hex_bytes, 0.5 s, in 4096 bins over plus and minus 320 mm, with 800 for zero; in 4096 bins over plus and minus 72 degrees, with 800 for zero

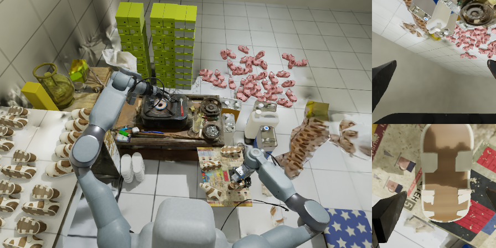R 356 1323 503, -6 100 -3, -57 0 82, 89. L -39 905 795, 75 61 24, -51 32 80, 101. Camera 1338, 2 82 57, 100 -3 0

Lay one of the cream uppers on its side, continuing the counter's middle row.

7F88008387FF7FE80AC068088028017FF803801000
